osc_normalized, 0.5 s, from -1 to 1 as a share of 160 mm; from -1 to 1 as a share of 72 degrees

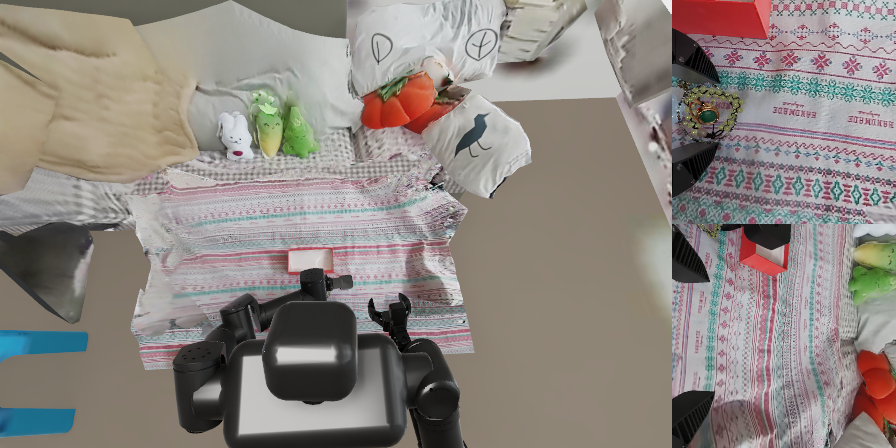R 277 -230 165, 83 12 -54, 14 -99 -1, 94. L 325 -1 15, 6 -4 -100, -99 -8 -6, 57. Camera 17 -37 1486, 38 -2 -92, -5 -100 0

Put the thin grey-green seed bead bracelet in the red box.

[0.000, 0.000, 0.000, 0.000, 0.000, 0.000, -1.00, 0.007, 0.003, 0.060, -0.003, -0.002, 0.000, -0.07]
